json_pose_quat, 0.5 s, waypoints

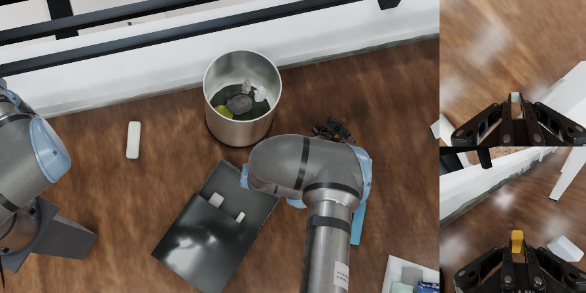R 717 -293 94, 64 -19 -75, -27 -96 2, 26. L 240 561 76, 0 0 -100, 4 100 0, 21. Camera 121 -185 1597, 24 13 -96, 49 -87 0
{"right": {"position": [0.717, -0.293, 0.094], "rotation": [0.057, 0.927, -0.124, 0.351], "gripper": 0.026}, "left": {"position": [0.240, 0.561, 0.076], "rotation": [0.002, 0.019, 1.000, -0.001], "gripper": 0.021}}

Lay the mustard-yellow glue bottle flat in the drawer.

{"right": {"position": [0.717, -0.294, 0.131], "rotation": [0.021, 0.990, -0.083, 0.115], "gripper": 0.000}, "left": {"position": [0.241, 0.561, 0.076], "rotation": [0.001, 0.019, 1.000, -0.001], "gripper": 0.000}}
